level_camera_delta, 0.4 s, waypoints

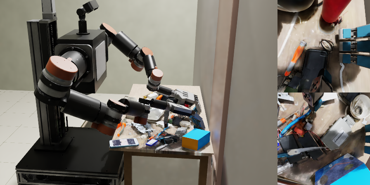R 213 831 1696, -23 97 -11, -95 -20 24, 141, tips -101 -35 149, -164 -201 127, -135 -219 124, -105 -237 123. L 291 846 1862, -20 98 8, 88 14 45, 36, tips -102 65 136, -98 114 135, -72 129 133, -42 139 125. Camera 864, 0 34 94, 100 0 0

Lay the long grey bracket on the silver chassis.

R498500498500500500501t500500500i500500500m500500500r500500500 L500500500500500500504t500500500i500500500m500499500r500500500
